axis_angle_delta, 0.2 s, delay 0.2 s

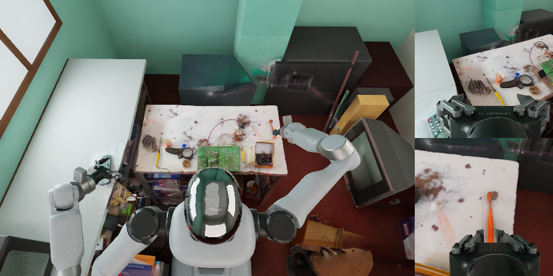R 641 -387 30, 52 9 -85, 19 -98 1, 22. L 306 456 273, 76 -32 -57, -41 -91 -2, 102. Camera -138 6 1298, 50 2 -87, 3 -100 -1

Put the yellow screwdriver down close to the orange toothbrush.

right position: -4.8 3.8 6.2; rotation: 0.60 0.77 -0.22 5.0; gripper: 2.3
